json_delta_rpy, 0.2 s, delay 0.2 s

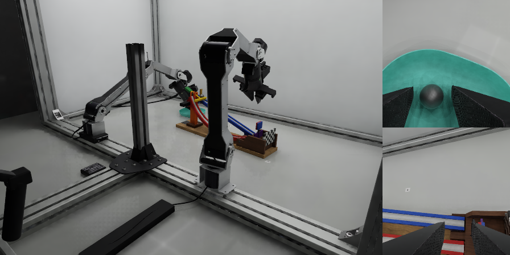R 376 -218 207, 60 15 -79, -2 -98 -21, 27. L 586 224 20, 32 -50 -81, -87 -50 -3, 39. Camera -594 -693 500, 72 59 -36, 63 -78 0

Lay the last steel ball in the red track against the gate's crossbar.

{"left": {"grip": 0.40}}
